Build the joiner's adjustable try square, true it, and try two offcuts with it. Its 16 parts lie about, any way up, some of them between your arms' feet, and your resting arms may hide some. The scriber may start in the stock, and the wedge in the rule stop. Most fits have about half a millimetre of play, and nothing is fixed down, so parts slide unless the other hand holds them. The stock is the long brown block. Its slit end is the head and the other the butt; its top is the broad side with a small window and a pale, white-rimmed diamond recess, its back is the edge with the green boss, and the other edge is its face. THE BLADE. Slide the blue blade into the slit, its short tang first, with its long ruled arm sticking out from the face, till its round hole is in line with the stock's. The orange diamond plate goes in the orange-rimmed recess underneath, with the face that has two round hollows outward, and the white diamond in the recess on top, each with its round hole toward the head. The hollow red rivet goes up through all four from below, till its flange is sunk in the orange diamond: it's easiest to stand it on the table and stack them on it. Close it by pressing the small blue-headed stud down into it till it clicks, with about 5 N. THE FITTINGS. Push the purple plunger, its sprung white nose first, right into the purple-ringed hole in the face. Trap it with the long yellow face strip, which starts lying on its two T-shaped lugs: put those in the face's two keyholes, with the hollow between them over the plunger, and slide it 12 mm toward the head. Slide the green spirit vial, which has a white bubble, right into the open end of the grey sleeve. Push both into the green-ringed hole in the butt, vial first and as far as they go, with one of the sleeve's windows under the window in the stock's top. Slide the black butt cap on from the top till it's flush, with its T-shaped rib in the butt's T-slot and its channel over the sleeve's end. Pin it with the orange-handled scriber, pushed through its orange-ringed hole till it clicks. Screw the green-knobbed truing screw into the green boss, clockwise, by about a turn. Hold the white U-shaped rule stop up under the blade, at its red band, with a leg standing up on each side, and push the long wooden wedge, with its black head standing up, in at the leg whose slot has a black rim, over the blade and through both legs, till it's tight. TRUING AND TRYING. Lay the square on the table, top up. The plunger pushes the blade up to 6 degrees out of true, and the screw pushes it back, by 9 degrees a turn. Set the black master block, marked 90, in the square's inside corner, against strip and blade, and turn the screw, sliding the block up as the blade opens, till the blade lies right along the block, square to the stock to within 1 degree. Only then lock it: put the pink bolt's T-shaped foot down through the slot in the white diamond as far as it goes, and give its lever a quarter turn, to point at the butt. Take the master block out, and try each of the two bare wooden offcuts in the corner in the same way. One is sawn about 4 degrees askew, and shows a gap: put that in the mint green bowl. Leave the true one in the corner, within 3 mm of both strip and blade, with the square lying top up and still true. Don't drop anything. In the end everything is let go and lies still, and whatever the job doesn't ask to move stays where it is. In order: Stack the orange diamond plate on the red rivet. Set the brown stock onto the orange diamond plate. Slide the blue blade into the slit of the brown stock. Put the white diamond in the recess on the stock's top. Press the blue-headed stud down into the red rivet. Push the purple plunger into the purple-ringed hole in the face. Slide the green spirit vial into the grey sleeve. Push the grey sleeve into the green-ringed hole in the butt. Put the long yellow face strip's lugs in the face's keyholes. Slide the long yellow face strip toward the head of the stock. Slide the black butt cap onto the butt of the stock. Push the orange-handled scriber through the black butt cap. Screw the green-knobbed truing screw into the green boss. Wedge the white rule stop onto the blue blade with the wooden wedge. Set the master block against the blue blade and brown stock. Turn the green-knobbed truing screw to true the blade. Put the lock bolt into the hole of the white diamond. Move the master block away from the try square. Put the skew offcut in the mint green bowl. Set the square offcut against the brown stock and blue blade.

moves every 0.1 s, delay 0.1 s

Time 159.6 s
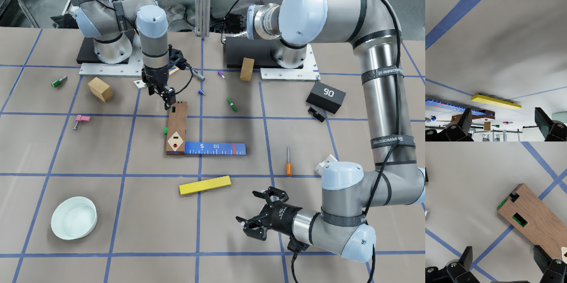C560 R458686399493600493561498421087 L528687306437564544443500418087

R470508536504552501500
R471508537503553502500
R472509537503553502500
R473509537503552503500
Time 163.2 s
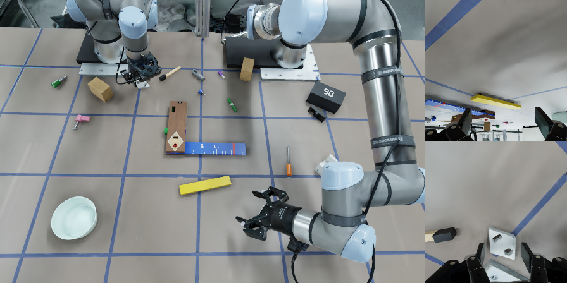C560 R437697432487598517420500440056 L528687306437564544443500418087

R500504500
R499504500
R499504500
R499504500
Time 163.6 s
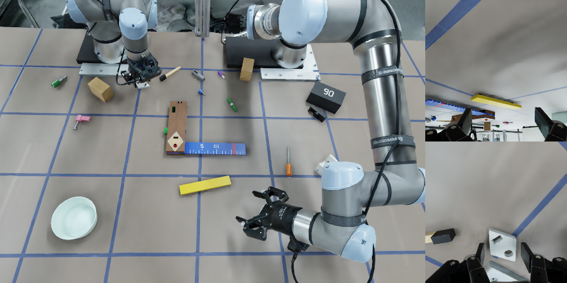C560 R437698432487598517420500440056 L528687306437564544443500418087

R499503500
R499502500
R500502500
hold
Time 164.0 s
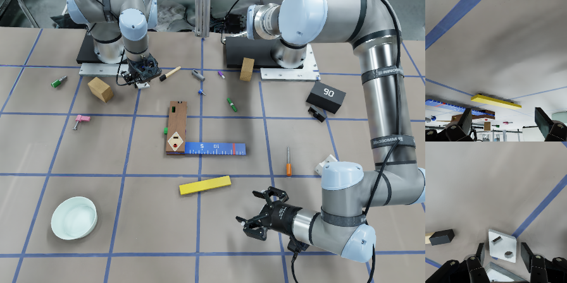C560 R437699432487598517420500440056 L528687306437564544443500418087

R500502500
hold
hold
hold
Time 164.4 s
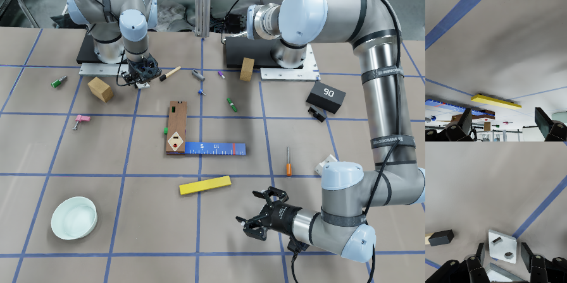C560 R437699432487598517420500440056 L528687306437564544443500418087

hold
hold
R500500500500500500460
R500500500500500500460
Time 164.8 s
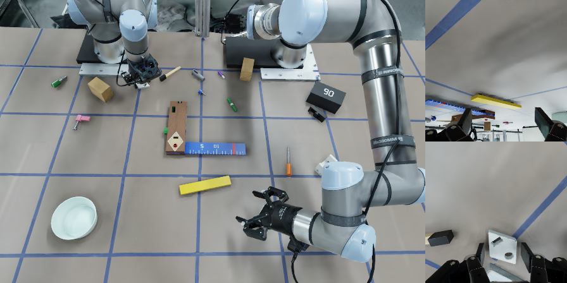C560 R437700432487598517420500440056 L528687306437564544443500418087

R500500500500500500460
hold
R500500500500500500460
R500500500500500500460
